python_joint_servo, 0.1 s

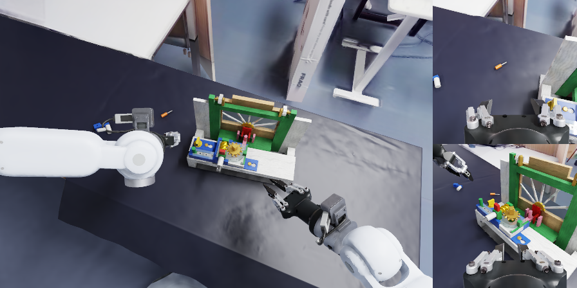R joints 16 13 -64 120 72 -22 -14, 460 -111 186, 48 66 -57, 81 -58 1, 24. L joints -51 -40 92 -119 -150 -7 -73, 512 226 180, 55 20 -81, 34 -94 0, 68. Camera 198 -45 898, 42 14 -90, 31 -95 0
right.servo_j([0.281, 0.227, -1.119, 2.097, 1.260, -0.376, -0.247])
right.gripper.move(0.024)
left.servo_j([-0.888, -0.692, 1.600, -2.085, -2.611, -0.123, -1.276])
left.gripper.move(0.068)

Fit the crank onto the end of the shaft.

left.servo_j([-0.865, -0.567, 1.614, -2.036, -2.584, -0.057, -1.257])
